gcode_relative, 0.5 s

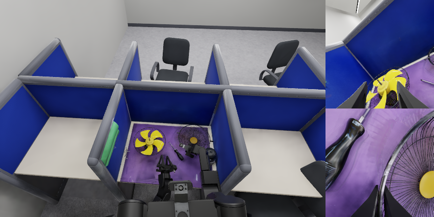R 517 -148 37, 42 18 -89, 84 -44 30, 8. L 381 47 230, 99 0 15, 9 -81 -58, 43. Camera -106 77 1304, 65 -3 -76, -4 -100 0

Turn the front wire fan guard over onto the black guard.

T1 G91 G1 X-5.9 Y16.2 Z51.7 A-0.8 B0.1 C0.0 S0.0
T2 G91 G1 X0.0 Y0.0 Z0.0 A0.0 B0.0 C0.0 S43.8
